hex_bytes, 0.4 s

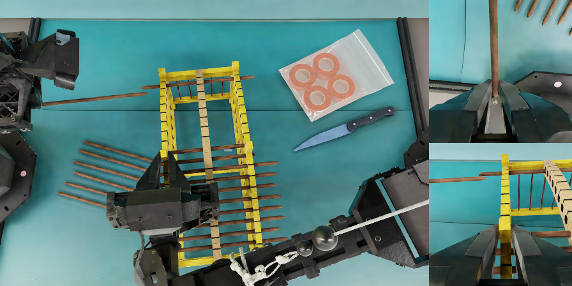R -79 504 131, -10 31 95, 99 3 10, 9. L -307 541 241, -1 100 0, 11 0 -99, 4. Camera 694, -1 96 29, 100 1 0

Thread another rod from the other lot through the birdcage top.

7F47FB804800800800FFF84F7FD8028067FF80AFFF
